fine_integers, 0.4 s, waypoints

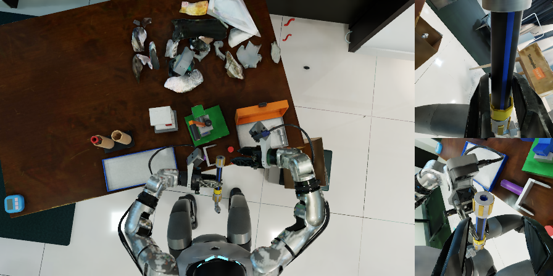R 304 -91 183, 11 86 -50, 49 -48 -72, 50. L 224 -34 117, -13 -99 -7, -54 1 84, 17. Camera 261 5 1189, 10 -1 -99, -5 -100 0
30373,-9076,18321,-20691,-4826,-4251,5010,22427,-3361,11709,15540,-5674,3327,1749

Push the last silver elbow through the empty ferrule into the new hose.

34337,-13411,11989,-23657,-4359,-6846,5036,22415,-3370,11723,15529,-5675,3323,0
